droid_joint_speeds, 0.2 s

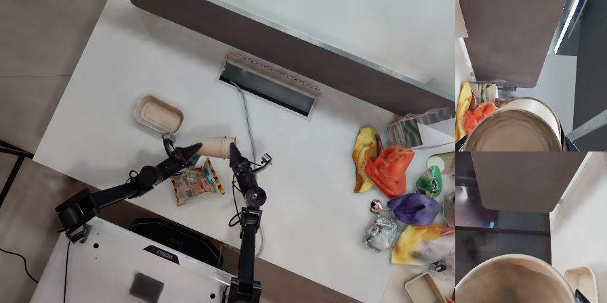R joints 14 99 57 37 -28 78, 481 -102 223, 73 68 -11, 1 -16 -99, 76. L joints -35 110 52 66 -1 -94, 443 1 204, 83 -56 9, -2 14 99, 58. Camera 359 -126 1520, 8 3 -100, 39 -92 0

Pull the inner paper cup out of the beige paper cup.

[-0.18, -0.01, 0.07, -0.04, 0.01, -0.02, 0.21, 0.31, -0.27, -0.27, -0.25, 0.19, 0.21, 0.48]
